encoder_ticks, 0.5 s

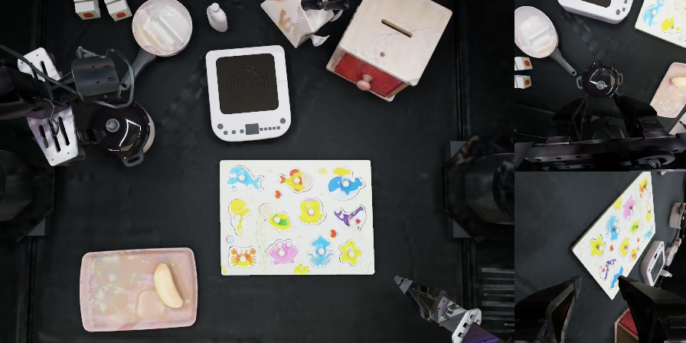R joints 73 -1 46 -48 70 45, -165 -261 92, 40 60 -69, 36 59 72, 42. L joints 27 -27 47 -3 57 11, 105 250 144, 7 -21 -97, -94 -34 0, 46. Camera -12 3 677, 7 -2 -100, 1 -100 2
2877,2033,2577,1499,2839,2564,42,2360,1737,2582,2016,2700,2167,46

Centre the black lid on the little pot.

2877,2033,2577,1499,2839,2564,42,2359,1730,2570,2017,2698,2159,47
